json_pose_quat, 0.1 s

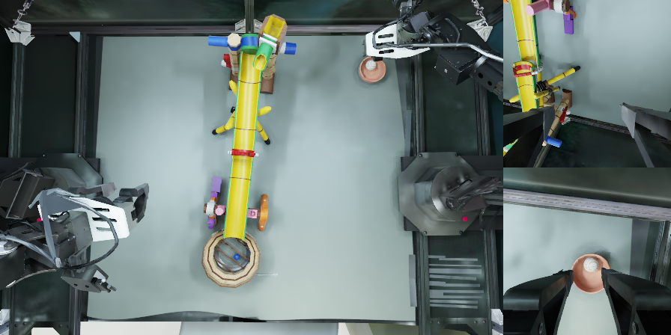R 331 -306 101, 28 4 -96, 12 -99 -1, 29. L 11 207 284, 35 -28 -89, 3 96 -29, 61. Camera 3 -2 854, 7 0 -100, 0 -100 0
{"right": {"position": [0.331, -0.306, 0.101], "rotation": [0.012, -0.988, -0.061, -0.141], "gripper": 0.029}, "left": {"position": [0.011, 0.207, 0.284], "rotation": [0.179, -0.012, 0.973, -0.146], "gripper": 0.061}}

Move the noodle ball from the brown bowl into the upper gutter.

{"right": {"position": [0.319, -0.314, 0.082], "rotation": [0.007, -0.990, -0.053, -0.132], "gripper": 0.030}, "left": {"position": [0.011, 0.207, 0.285]}}
